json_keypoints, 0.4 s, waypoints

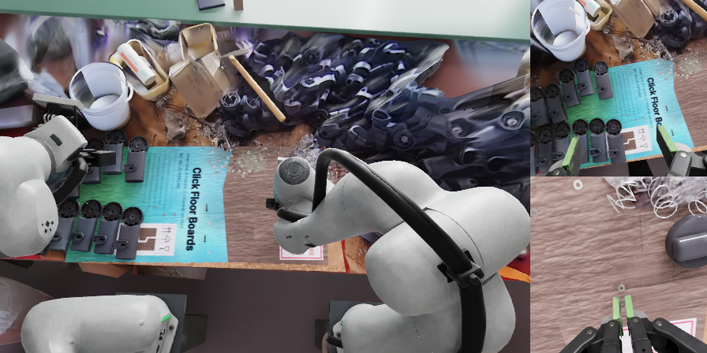R 335 -83 41, 1 0 -100, 2 -100 0, 8. L 345 363 400, 46 0 -89, -2 -100 -1, 87. Camera 33 -35 1141, 35 2 -94, 4 -100 -1
{"right": {"points": [334.3, -82.6, 160.8, 335.1, -68.9, 40.7, 335.6, -96.9, 40.8]}, "left": {"points": [290.0, 363.1, 506.7, 344.5, 309.3, 399.9, 346.3, 416.5, 400.6]}}

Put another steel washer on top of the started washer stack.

{"right": {"points": [340.6, -83.5, 149.8, 341.3, -74.0, 29.8, 341.6, -94.0, 29.8]}}
